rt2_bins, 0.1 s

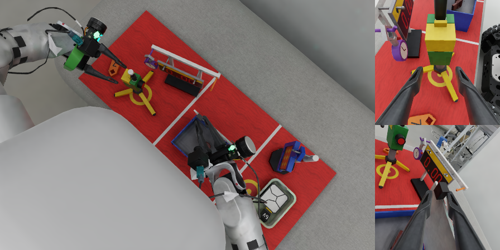R 261 32 176, 41 90 -17, 81 -27 52, 20. L 217 267 135, 26 -84 -48, -96 -29 0, 41. Camera 168 -14 795, 11 11 -99, 69 -72 0

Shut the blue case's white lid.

0 120 129 124 128 120 128 140 128 128 128 128 128 128 0
